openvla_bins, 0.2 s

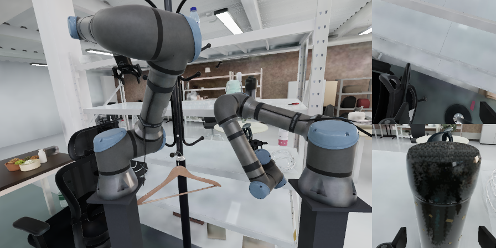R 428 220 1111, 21 21 95, 98 -3 -21, 87. L -304 -226 961, 12 75 65, 99 -5 -13, 87. Camera 588, -7 -97 -21

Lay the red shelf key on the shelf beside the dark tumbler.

102 102 118 110 124 129 255 128 128 128 128 128 128 254
